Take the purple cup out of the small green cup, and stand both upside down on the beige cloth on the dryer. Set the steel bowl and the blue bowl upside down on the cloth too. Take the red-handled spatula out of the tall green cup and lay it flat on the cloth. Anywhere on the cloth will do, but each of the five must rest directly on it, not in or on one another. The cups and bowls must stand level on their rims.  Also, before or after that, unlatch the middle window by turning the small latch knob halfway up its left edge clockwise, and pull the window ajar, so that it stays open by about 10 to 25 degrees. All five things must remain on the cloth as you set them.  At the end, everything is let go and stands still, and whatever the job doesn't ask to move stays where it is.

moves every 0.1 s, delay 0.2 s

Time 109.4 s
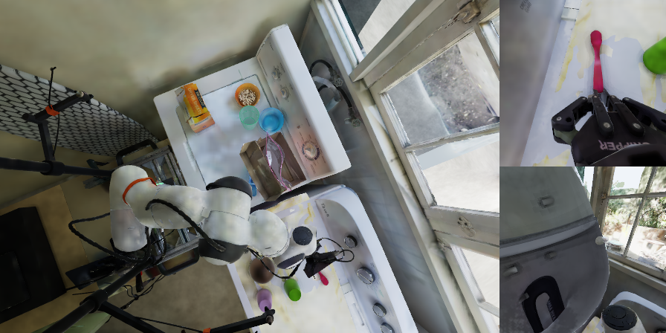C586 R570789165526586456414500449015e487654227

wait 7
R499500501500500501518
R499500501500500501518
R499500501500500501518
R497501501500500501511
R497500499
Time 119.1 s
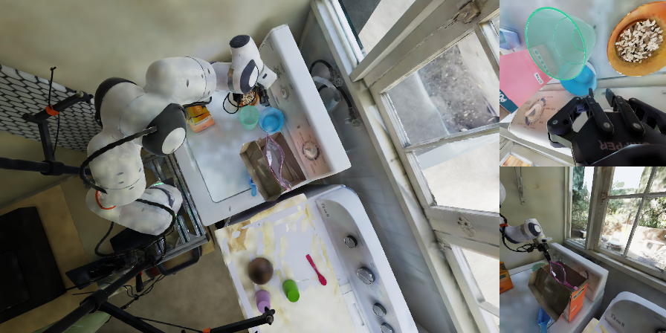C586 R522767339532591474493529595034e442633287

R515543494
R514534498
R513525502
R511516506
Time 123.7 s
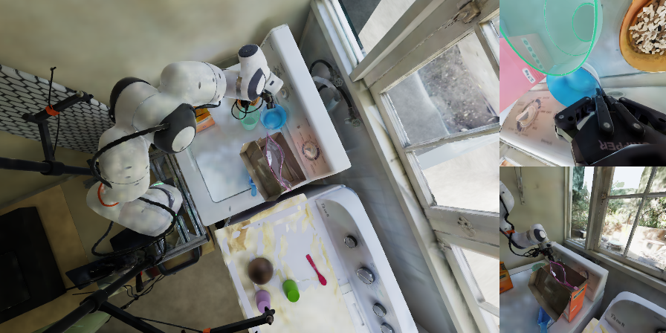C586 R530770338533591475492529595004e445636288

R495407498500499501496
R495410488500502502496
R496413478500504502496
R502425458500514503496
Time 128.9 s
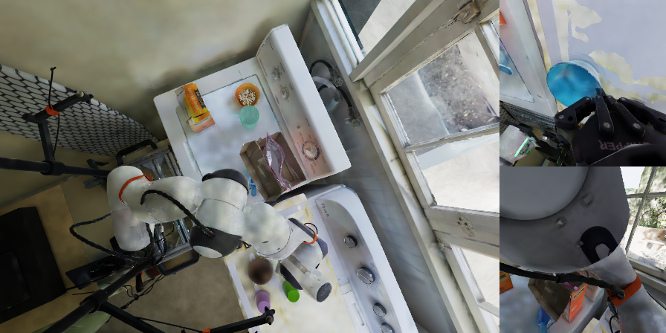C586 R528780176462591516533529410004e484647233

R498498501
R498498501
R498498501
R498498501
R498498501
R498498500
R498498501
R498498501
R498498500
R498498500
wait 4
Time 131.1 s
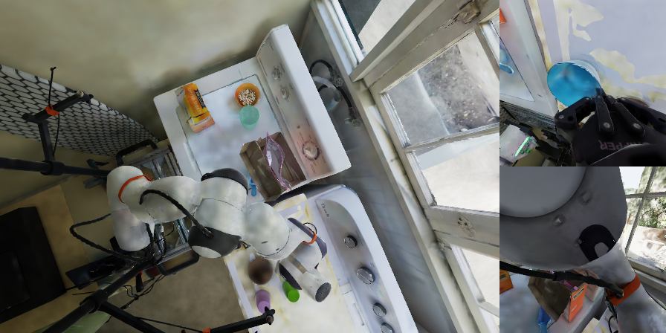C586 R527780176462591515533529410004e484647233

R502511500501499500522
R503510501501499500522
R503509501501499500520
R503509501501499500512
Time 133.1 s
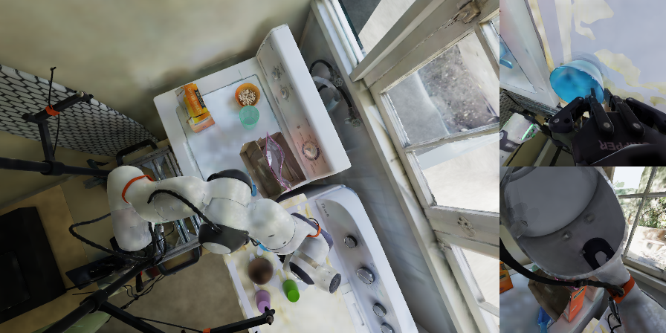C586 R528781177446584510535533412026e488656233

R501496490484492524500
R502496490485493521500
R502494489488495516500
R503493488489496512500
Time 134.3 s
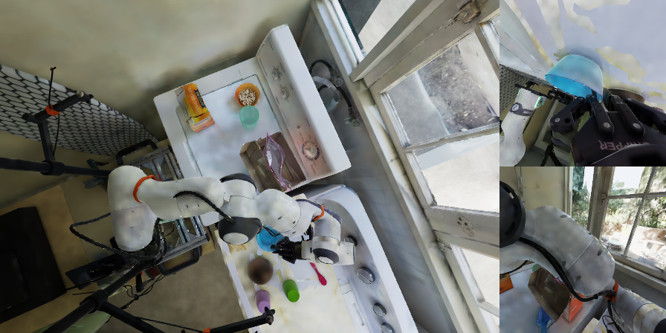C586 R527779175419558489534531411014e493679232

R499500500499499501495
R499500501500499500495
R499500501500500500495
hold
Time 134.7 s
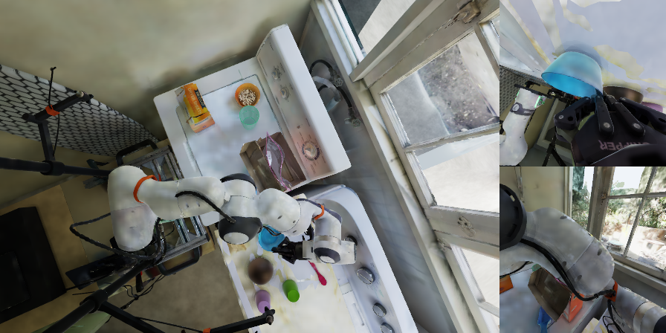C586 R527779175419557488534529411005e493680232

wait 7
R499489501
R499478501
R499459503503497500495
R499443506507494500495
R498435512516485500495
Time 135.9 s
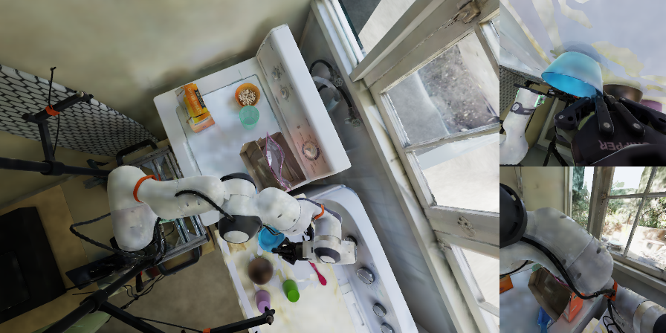C586 R527777174419556487534528410005e493678233

R496434518524478500495
R491439522529473501495
R489445523532470500495
R486453522534469500495
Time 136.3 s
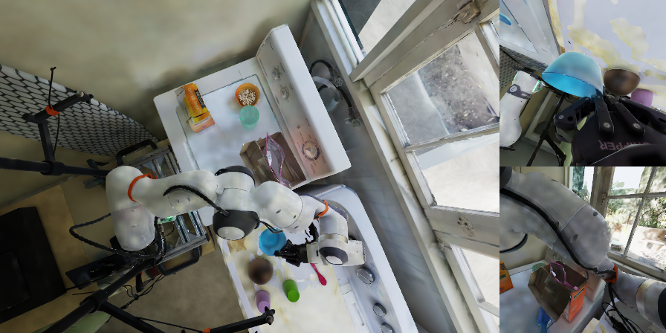C586 R529760176420557482545539420005e490666238

R484458522535469500495
R483463522536470500495
R483465522536470499495
R484468522537470499495
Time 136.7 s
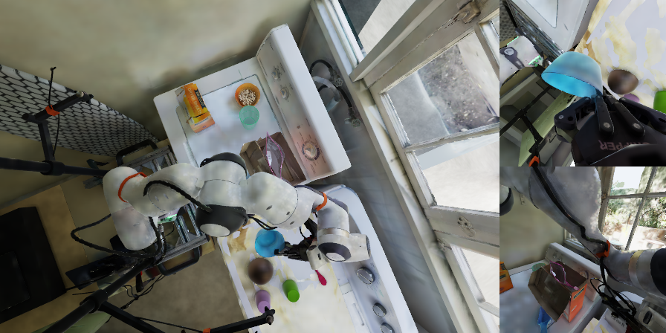C586 R526744182425562478564562455005e482647243

R484469521537470499495
R485472521537470499495
R485475520536471499495
R486479519536471499495
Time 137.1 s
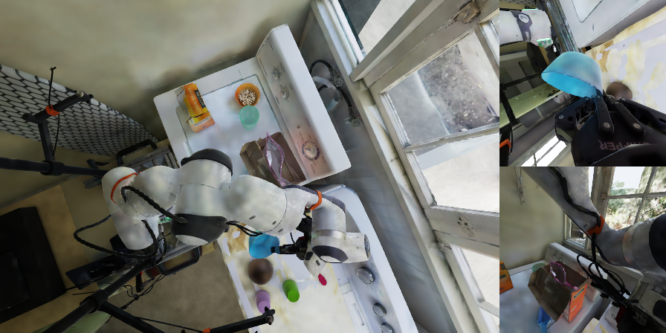C586 R523735187429567481570571492005e475634242

R487482517537472500495
R488486514537472500495
R489488512537473501495
R489492511537474502495
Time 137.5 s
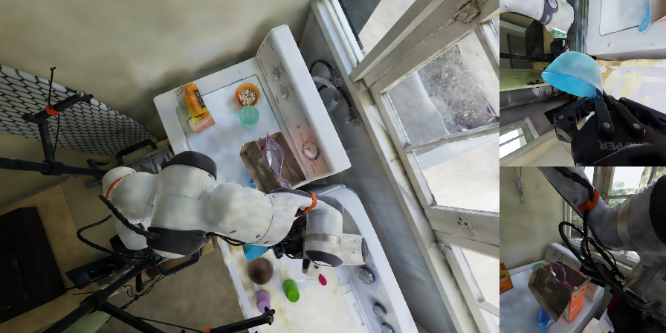C586 R519729192432572487565568535005e467625239

R489494512538475503495
R490499513539477504495
R490503512539479505495
R492508509540481506495
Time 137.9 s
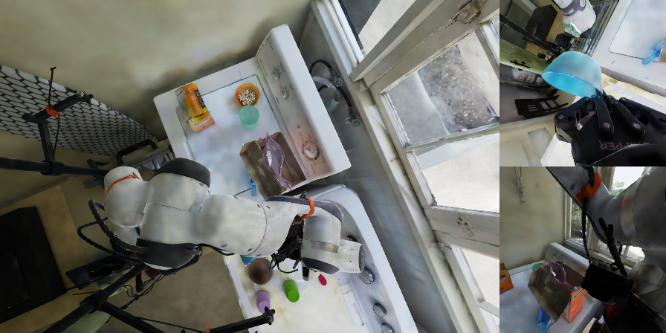C586 R515728195431572495548551571005e464622235

R494513506540482507495
R497521503540484507495
R499528500540485508495
R500535498541487509495
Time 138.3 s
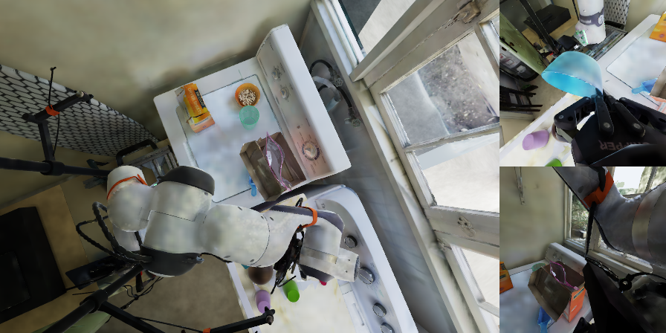C586 R509731197425565511528516595005e468626230

R500540496542489510495
R500548494542492510495
R499554492541494511495
R499556492537497510495
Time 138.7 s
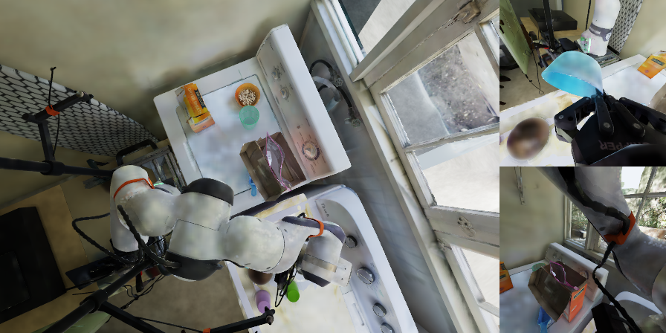C586 R505741197417550525517480596005e478639223

R500556492534499509495
R504551494526500506495
R508546496519501503495
R512537498511501500495
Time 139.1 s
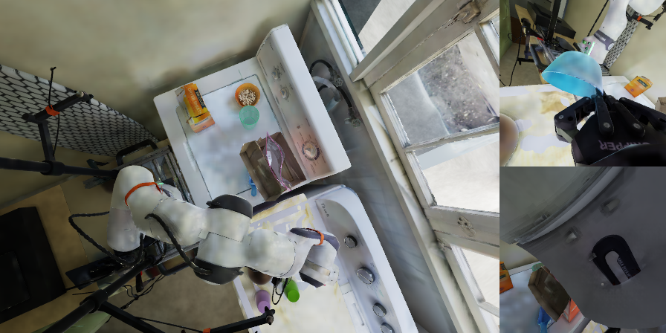C586 R500757195412529537519451585005e486658214

R514529499507500499495
R515522500504500498495
R514518500503500498495
R512515500503501498495
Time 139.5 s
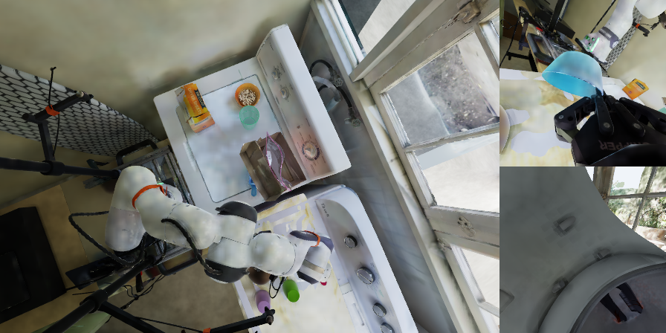C586 R499768195411525539520446582005e489670210

R510514500503501498495
R509509500503502498495
R509506500503502498495
R509503500503502497495
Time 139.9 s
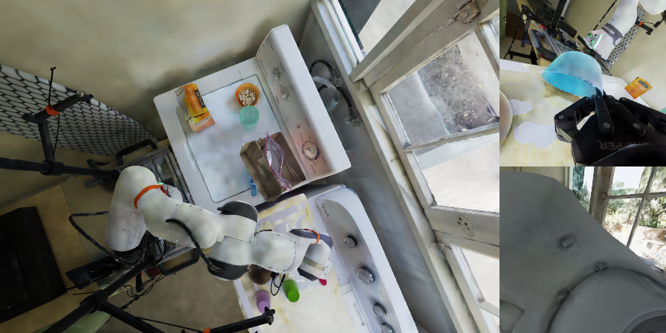C586 R500772195411525537519446582005e490675210

R509503500503502497495
R509503500503502497495
R509503500503502497495
R508503500503502498495
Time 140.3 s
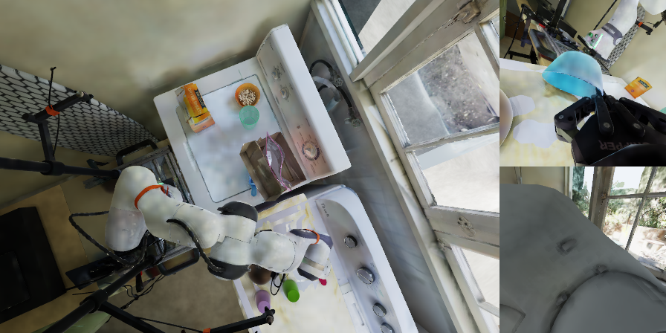C586 R501772194411525538520445582005e490676209

R505503500
R503504500
R501504501
R501503501
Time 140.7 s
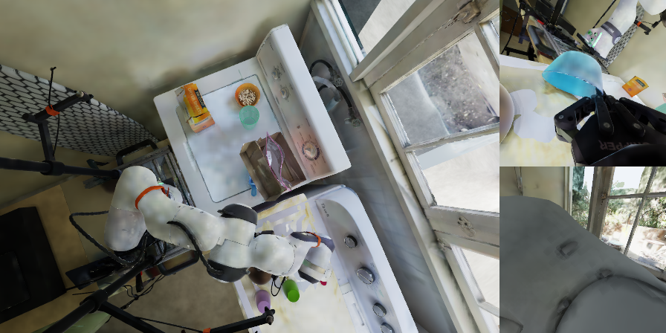C586 R502772194412525540520443580005e489677208

R500503501
R500502501
hold
hold
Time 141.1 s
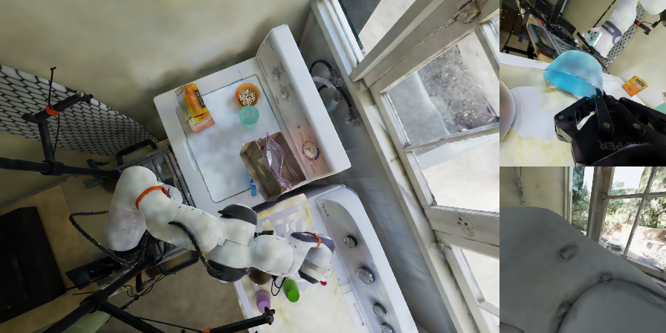C586 R503773194412525540520443579005e489678207

hold
R499501501499499500514
R499501500499499500509
R499501500499499500508
R499498499
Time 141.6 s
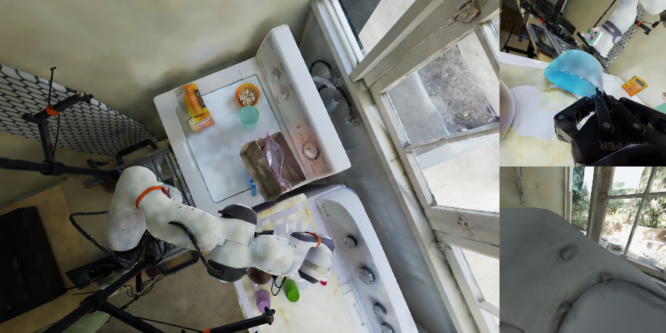C586 R503773195412525540520443579010e489678207

R499496499
R499495498
R499495498
R499495498
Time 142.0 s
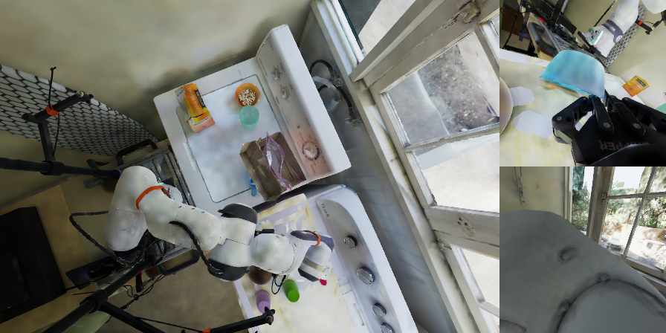C586 R503774195412525540519443579014e489679208

R499495498
R499496498
R499500499495502501500
R498504501491503502500
R498509503486505502500
R498512505483506503500
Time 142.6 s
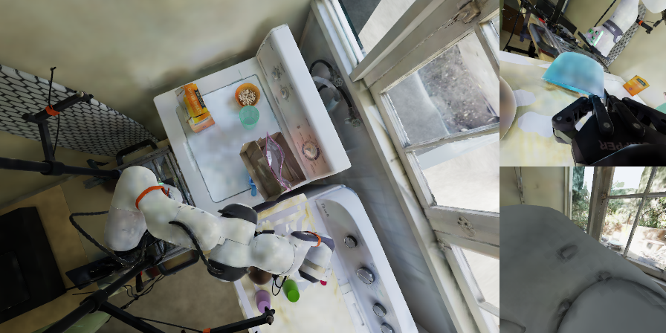C586 R503774194412526540520444581014e489678208

R498513507482508503500
R498513507481508503500
R498513507481509503500
R498512507481509503500
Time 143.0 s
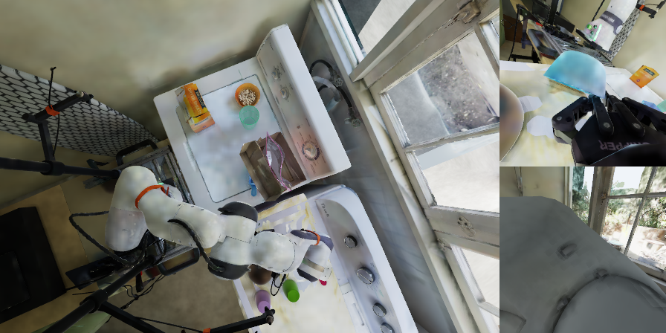C586 R503777194413530539524458587014e490677210

R498512508481509503500
R498512508481509503500
R498512508481509503500
R498512507481509503500
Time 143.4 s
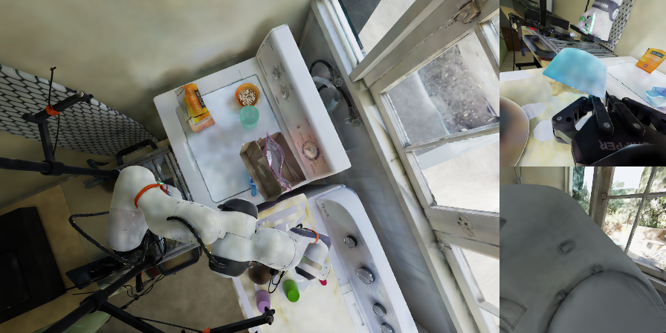C586 R503781194415536538531475592014e490676212

R498512507482508503500
R498511507484508503500
R505508505489506502500
R513505503493505501500
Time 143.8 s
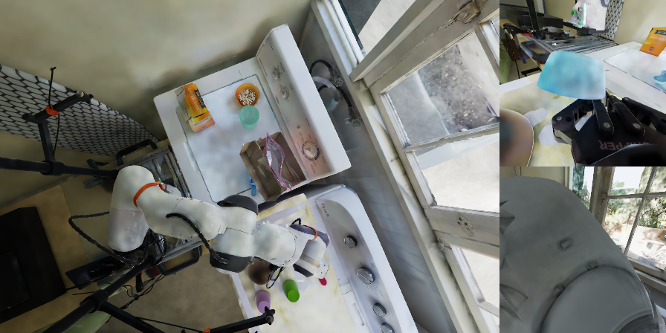C586 R503785195416541536537494593014e491674215

R520503500496504501500
R526502497497503500500
R529502497499503501500
R528504496500503502500
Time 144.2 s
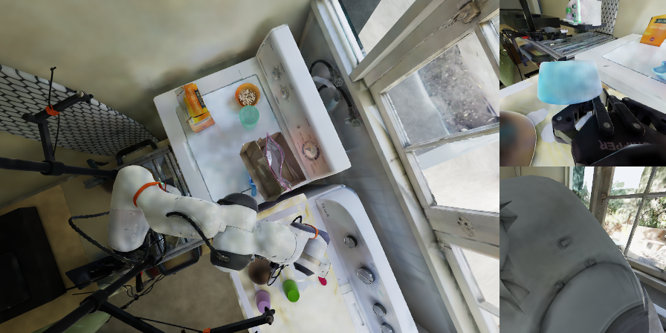C586 R506785195417543536539499592014e491675216

R520506498500503503500
R513508499500503503500
R507509502501503503500
R504508504501503502500
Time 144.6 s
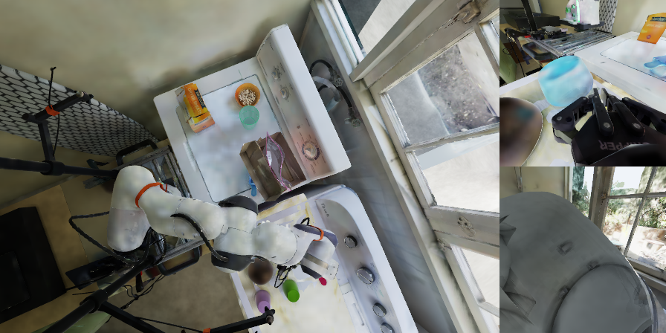C586 R513783193417544535539500592014e491679214

R503506504501503502500
R503505505501503502500
R503504504501503501500
R504503502
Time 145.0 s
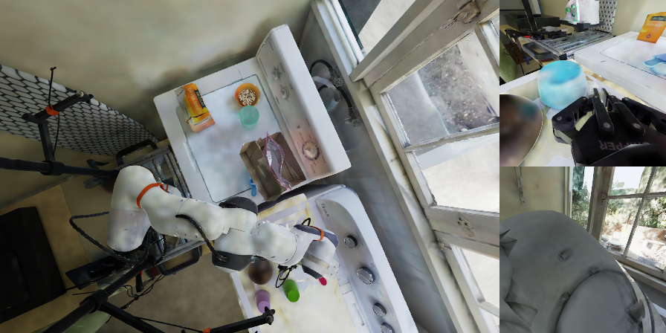C586 R513784193417543536539500592014e491682213

R504501501
R503499500
R502499501
R501499501
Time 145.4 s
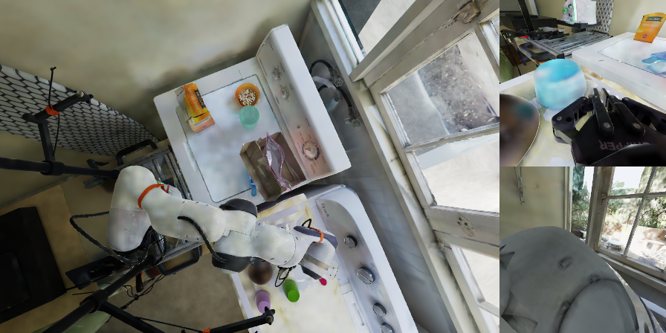C586 R514786193418542538542500591014e491685211

hold
hold
hold
hold
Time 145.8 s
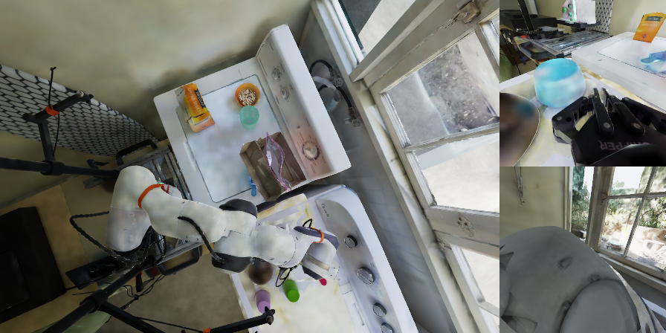C586 R514786194418542538542499591014e490684211

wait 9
R504490497
R510480495
R517461496499499499500
R524444496498498498500
R535433507494496493520
R543429519491493489520
R545428532488491485517
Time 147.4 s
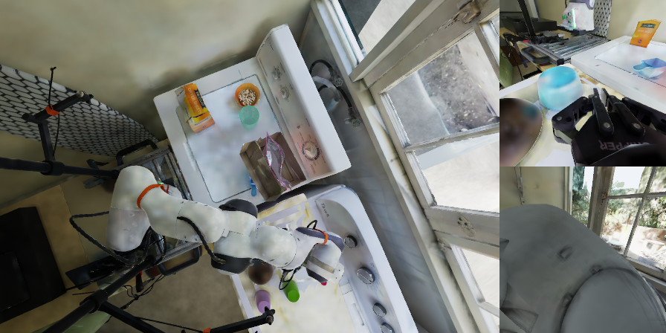C586 R520774194418544538542499591016e490678213

R542429541487490483509
R538433545486490481500
R534436545487491479500
R530438545487492477500
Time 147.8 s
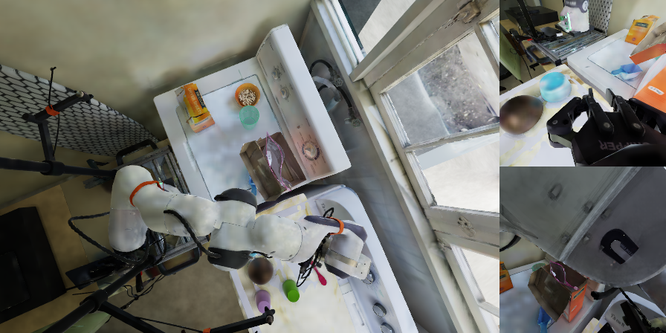C586 R536753206424560525534503594034e489662223

R528439544488492476500
R525440545488493474500
R525440547488493473500
R523440548489493472500
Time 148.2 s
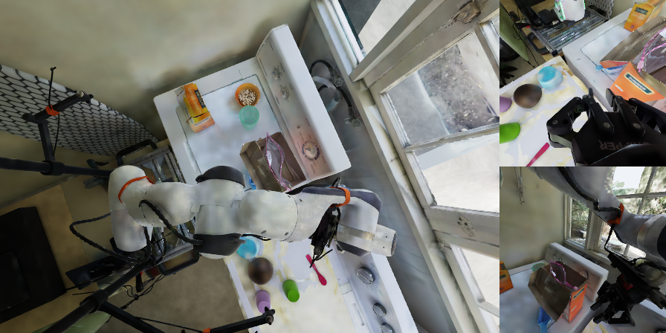C586 R547737221437577513528507596034e482644234

R522439549489493471500
R522440550490493470500
R521440550491493470500
R521440550492493469500
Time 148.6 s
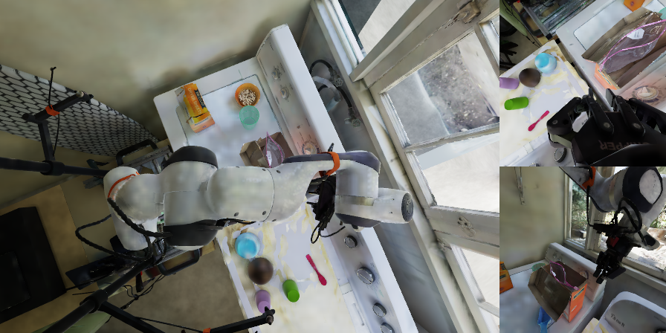C586 R557719238461592499524511597034e469628243

R521440550492494468500
R521440551493493467500
R521439552494493466500
R520439554496492466500
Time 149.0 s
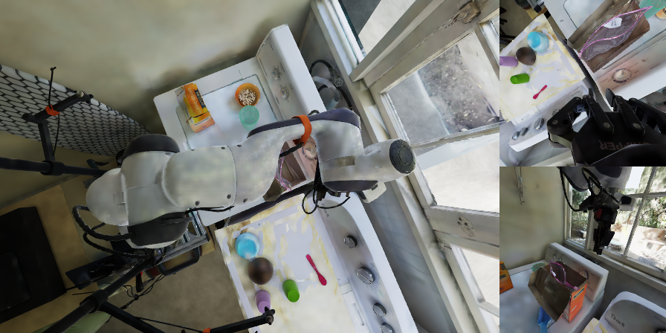C586 R567698258496599488521512597034e453616246

R520439555497492466500
R519438555498491465500
R519437556499490465500
R518437557500489465500
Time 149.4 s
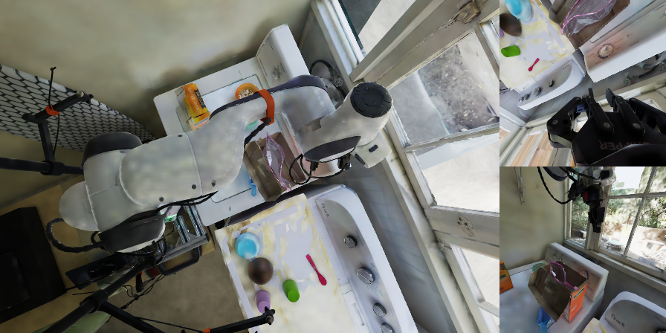C586 R575679276531594485519509598034e442610246

R518436558501488465500
R517436558502487466500
R517436559502486466500
R516435559503484467500
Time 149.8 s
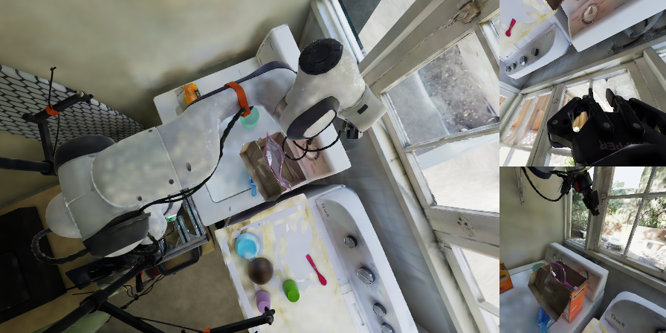C586 R581662292560579489512504599034e436608244

R516435561504482467500
R517435561504479469500
R519434561504478469500
R525439558503478472500
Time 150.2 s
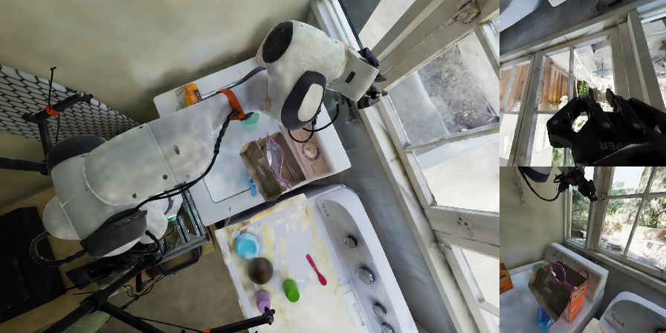C586 R586643310584554504497497600034e435607245

R532446556501479474500
R540465547499484480500
R547480540498489485500
R545492531497493490500
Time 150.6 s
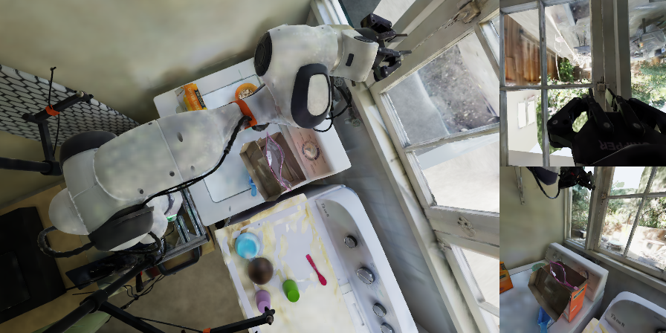C586 R589626326592530525475495597034e439609247

R540497524497496493500
R528496518497496494500
R518492513496497495500
R511490509496497495500
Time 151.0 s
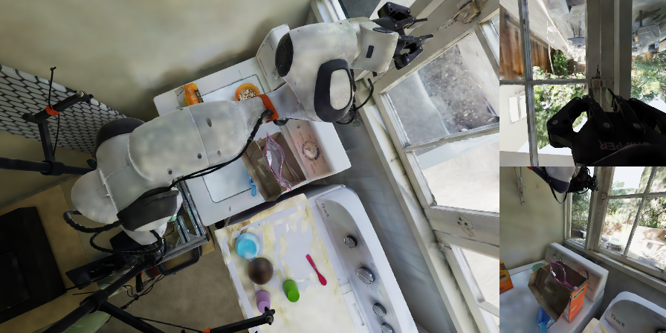C586 R600626333592524530471496595034e448615254

R508490507496497495500
R507492506496497496500
R506493505496497496500
R506496505497497497500
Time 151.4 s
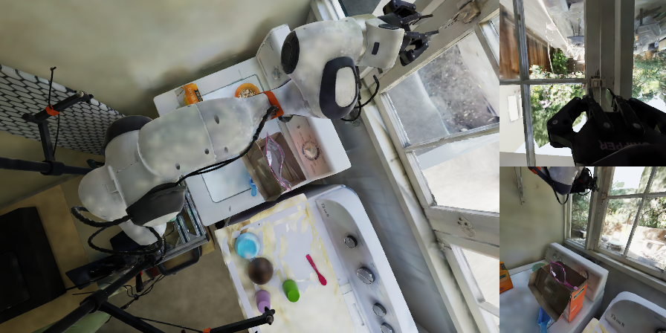C586 R602624334593523530470496595034e451617256

R504498504498498498500
R502499503
R500499502
hold
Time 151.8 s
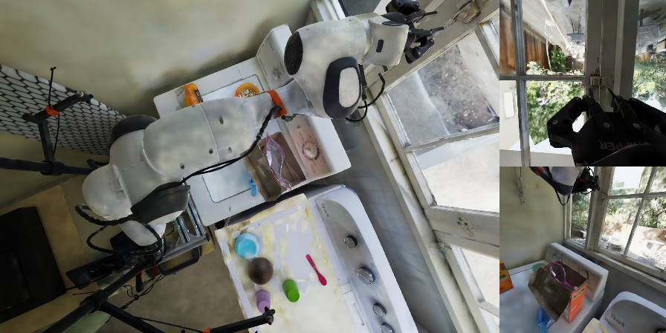C586 R603623335593521531468500595034e452618256

hold
hold
hold
hold
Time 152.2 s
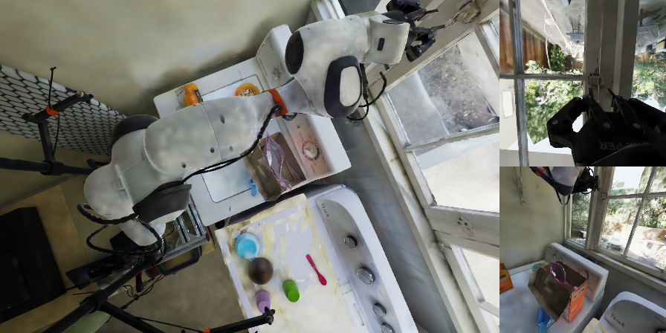C586 R604623335592521532467500595034e453619256

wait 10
R509503502
R518505506
R530508510
R541509515
R545508518
R545506518
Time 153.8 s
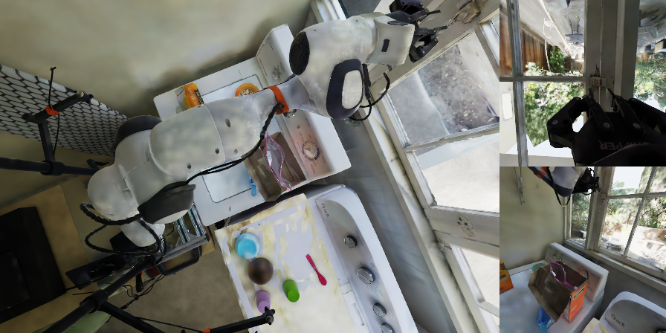C586 R606624336592522533467499594034e456621257

R539503516
R532501513500501497500
R523498510500501497500
R516497508
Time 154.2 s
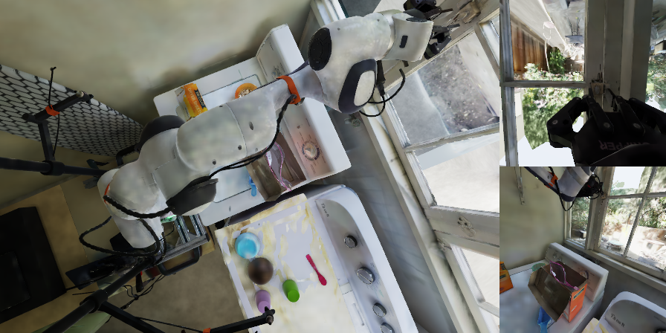C586 R616627339592523533467499594034e464629259

R511497506
R509498505
R507499504
R507500504
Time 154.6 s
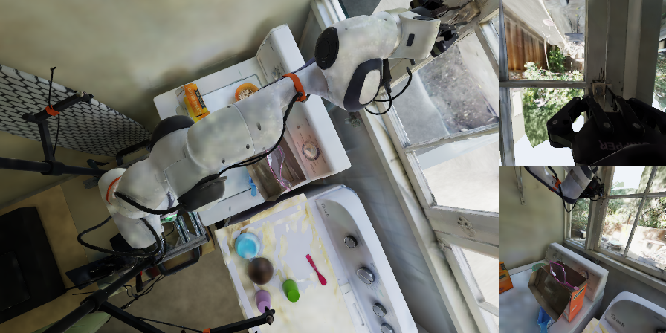C586 R619626340592521533467499594034e468633260

R505499504500501499466
R504497503500501499466
R502496502500500499469
R500496501500500499478
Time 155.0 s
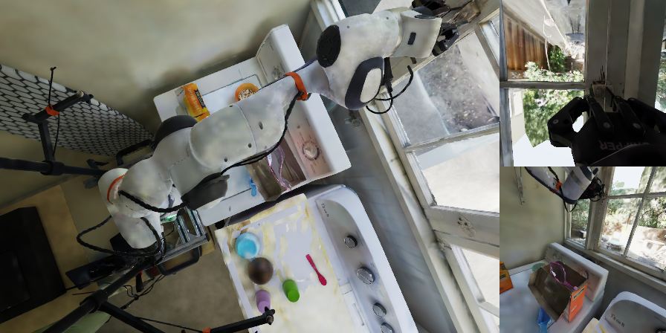C586 R620627341592522532468500595026e469635261

R500497499500500500487
R500497498500500500488
R500497498500500500488
R500497498500500499488
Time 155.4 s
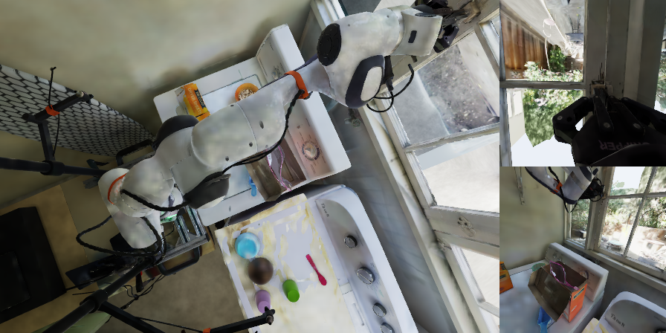C586 R621627342592521532467500595011e470636262

R500497498
R500497498
R500497498
R500497498
R500497498
R500497498
R500497498
R500497498
R500497498
R500497498
R500497498
R500497498
R500497498506500502490
R500497498512500504490
R501497498521500508490
R501497497528500510490
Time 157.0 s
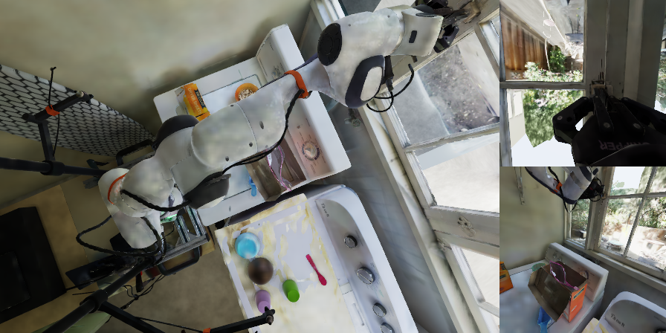C586 R621627342592522532467498595011e470636261

R501497497535500512490
R501497497538500512490
R501497496540500513490
R501498496541500513490
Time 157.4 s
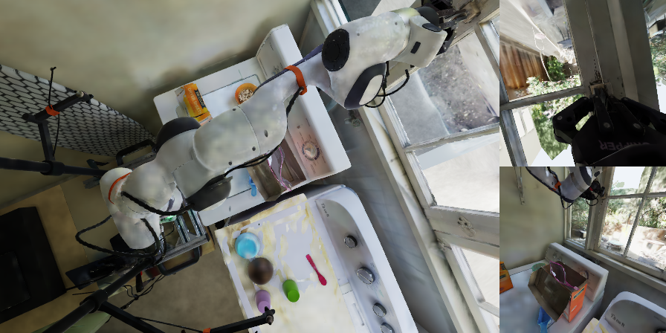C586 R621627342590524538470471591011e471636260

R501498496539500512490
R501498495537500511490
R501498495532501510490
R501499495528501508490
